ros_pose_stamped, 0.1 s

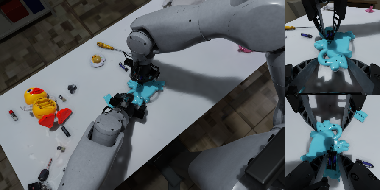R 434 -31 38, -8 16 -98, 93 37 -1, 23. L 395 37 11, 29 -66 -70, -92 -39 -1, 76. Camera 211 157 747, 23 -20 -95, -66 -75 0
right_pose: {position: {x: 0.4335, y: -0.0309, z: 0.0380}, orientation: {x: -0.559, y: -0.825, z: -0.045, w: 0.077}}
right_gripper: {position: 0.0228}
left_pose: {position: {x: 0.3946, y: 0.0372, z: 0.0115}, orientation: {x: 0.768, y: -0.509, z: 0.326, w: 0.212}}
left_gripper: {position: 0.0763}

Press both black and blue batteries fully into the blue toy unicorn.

right_pose: {position: {x: 0.4391, y: -0.0345, z: 0.0468}, orientation: {x: -0.558, y: -0.825, z: -0.048, w: 0.069}}
right_gripper: {position: 0.0050}
left_pose: {position: {x: 0.3945, y: 0.0371, z: 0.0115}, orientation: {x: 0.768, y: -0.509, z: 0.326, w: 0.212}}
left_gripper: {position: 0.0359}
